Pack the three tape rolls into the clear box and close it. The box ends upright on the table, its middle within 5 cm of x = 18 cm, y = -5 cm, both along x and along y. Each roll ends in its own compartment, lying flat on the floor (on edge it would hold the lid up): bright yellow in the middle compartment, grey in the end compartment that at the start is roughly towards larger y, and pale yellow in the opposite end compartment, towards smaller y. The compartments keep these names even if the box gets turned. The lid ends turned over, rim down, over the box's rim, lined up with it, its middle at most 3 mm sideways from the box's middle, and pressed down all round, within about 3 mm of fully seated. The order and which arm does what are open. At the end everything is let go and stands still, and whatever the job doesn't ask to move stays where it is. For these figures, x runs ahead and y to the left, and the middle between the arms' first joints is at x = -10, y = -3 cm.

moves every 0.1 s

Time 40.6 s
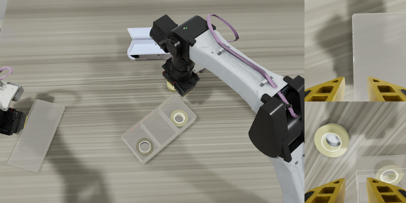C566 R520674338500600500560500420025 L404677316509595531596499473025

R507506516498497499500
R507509512498497499500
R506512514499497499500
R506510511
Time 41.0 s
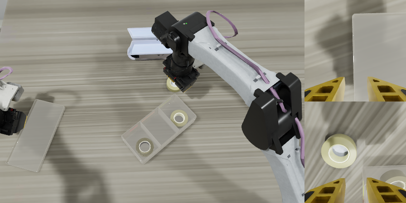C566 R522677342501600499561499421025 L404677316509595531596499473025

R505509508
R503507507
R502508507
R503511507
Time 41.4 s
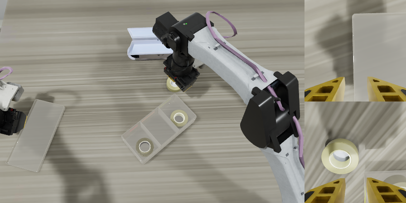C566 R522679343501600499562499421025 L404677316509595531596499473025

R504513507
R505514506
R504514506
R504512505
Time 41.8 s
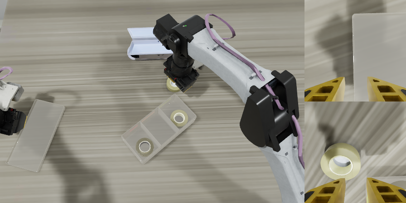C566 R522682344501600499562499421025 L404677316509595531596499473025

R504509505
R504506504
R504505503
R504504503
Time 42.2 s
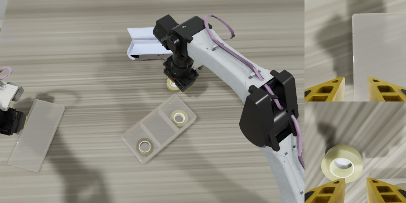C566 R522682344501600499562499422025 L404677316509595531596499473025

R504504503
R504504502
R503502502
R501500501
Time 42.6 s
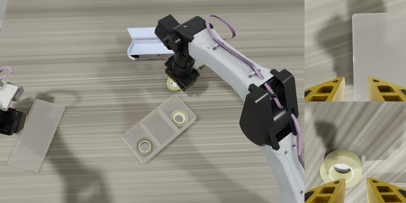C566 R523684345501600499563498422025 L404677316509595531596499473025

hold
hold
hold
R499506500 L498508500
R499512500 L497517500
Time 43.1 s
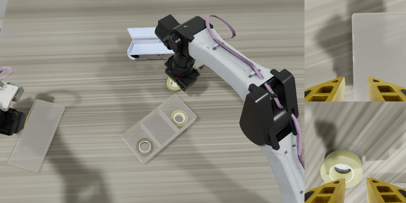C566 R523684345501600499563499422025 L404678316509595531596499473025

R499512500 L497516501
R499512500 L496519502
R498510501 L495521503
R499510500 L496523502
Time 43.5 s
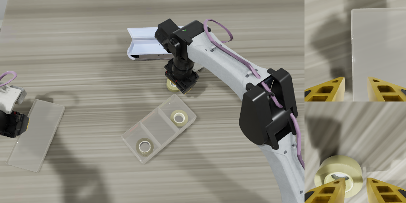C566 R523687345501600498563498422025 L404681315509594532596500474025

R499507500 L496518502
R499504500 L496515503
R498501501 L495514503
L497515502
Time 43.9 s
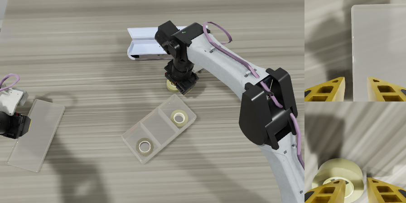C566 R523689345501600499563498422025 L404685316509594532597500474025

L497516501
L497516501
L498516501
L498514500
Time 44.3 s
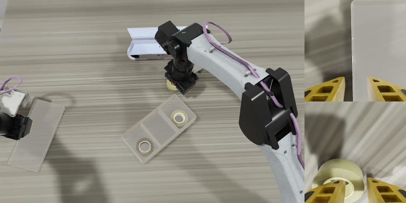C566 R523689345501600499563498422025 L404688316509594532597500474025

L498510501
L497508501
L498508501
L498508500
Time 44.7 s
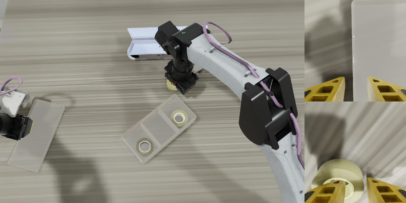C566 R523690345501600499563498422025 L404688316509594532597500474025

L498508500
L499506500
L499503500
hold
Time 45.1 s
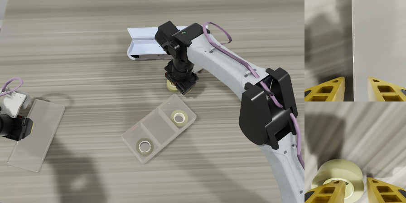C566 R523690345501600499563498422025 L403690316509595531596499474025

hold
R500499500500500500476 L500500501501500500475
R500499500500500501476 L500500501500500500475
R500499500500500500484 L500500500500500499492
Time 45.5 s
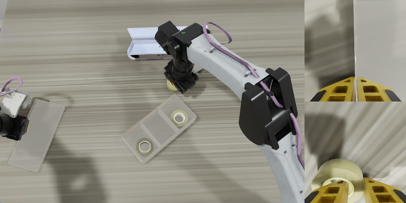C566 R523690345501600499563498422017 L403690316509594532596500473002

R500499500500500500484
R499499500500500501484
hold
R500486500 L502488500
R499474500 L502475500
R499461500 L508464497499503498499
R499450501 L513454496500505498499
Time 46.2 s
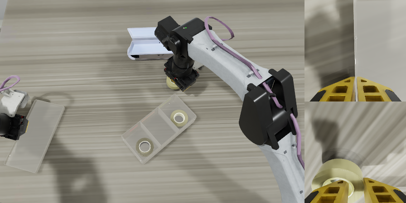C566 R523685345501600499563499422017 L403688315511595529596497473002

R499452492 L520451493500508497499
R500458483497500499490 L527453489499510495499
R497472469495500497490 L534459486498512493499
R492478461497501498490 L538462483497513492499
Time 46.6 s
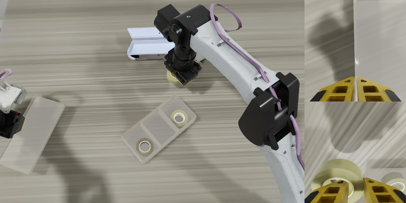C566 R522674343501600498563498422017 L408675312515595527594495465002

R486481455 L542466481497513492499
R483477456 L543469480497513492499
R480473465505502505490 L545474479497513492499
R481476468505503505490 L545477479497512492499
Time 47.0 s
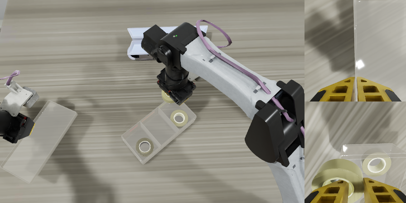C566 R518673327505600495564493424017 L419669307525595520588487454002

R481479468504503505490 L545481479498511492499
R481482467504503505490 L546483477498511492499
R481483467504503504490 L547487475497511492499
R482483467503504505490 L547489473496511492499
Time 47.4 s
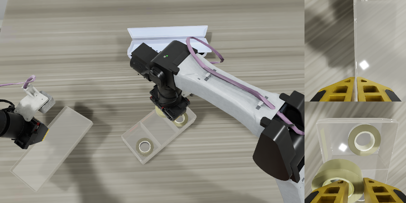C566 R512671315505600496565493424017 L432665302532594514580481444002

R483485472503504505490 L546490473495510491499
R486487474503504505490 L545489473495509491499
R489492483503503504490 L545489473495508491499
R491496489502503504490 L545489472495508491499
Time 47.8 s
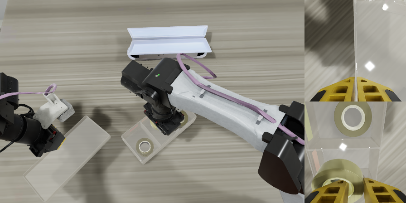C566 R509672307505600496564494423017 L442664296537592507572476435002

R493499497502503505490 L545489472495507491499
R496500501502503504490 L544489472494507491499
R496501503502502504490 L543489472494507492499
R496500504503501505490 L542489472494507492499
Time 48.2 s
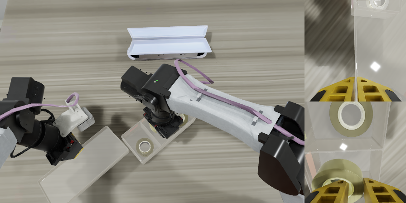C566 R509676306505600497563495423017 L457662289544590498561469427002

R496498503502501504490 L530491478495503493499
R496502502502501504490 L517492484496500495499
R495504503502501504490 L508494490496497496499
R495511503502501504490 L505495491497498497499
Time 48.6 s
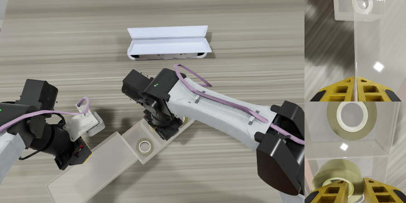C566 R509679306504600497563495423017 L462661286546589495558466426002

R495512504502501503490 L505495491498498497499
R493511505502501504490 L505495491498499498499
R493509505501501503490 L503496492
R495510503 L502497495
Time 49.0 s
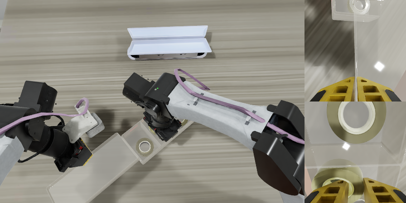C566 R508683307502600499563498423017 L462660285547588494559464428002

R496511502 L502499497
R498512501
R499512501
R499511501
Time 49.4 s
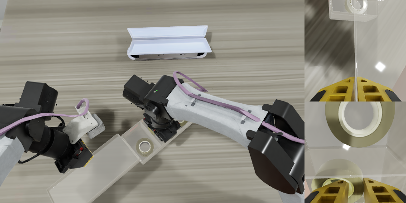C566 R508686307502600499563498423017 L463660284548588494559463428002

R498509501
R498507501
R499504501
R499503500
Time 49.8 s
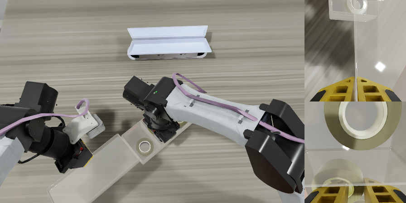C566 R507688307501600499563499423017 L463660284548588494559463428002

R500502500
R500502500
hold
hold
hold
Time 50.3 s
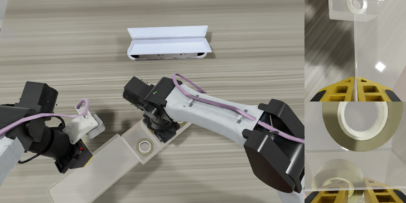C566 R507688307502600499563498422017 L463660284548588494559463428002

hold
hold
hold
hold
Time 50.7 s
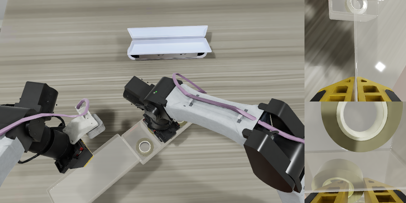C566 R507688307501600499563498422017 L463660284548588493559463428002

R499499500500500500514
R499499500500500500508
R499500500500500500506
R500500500
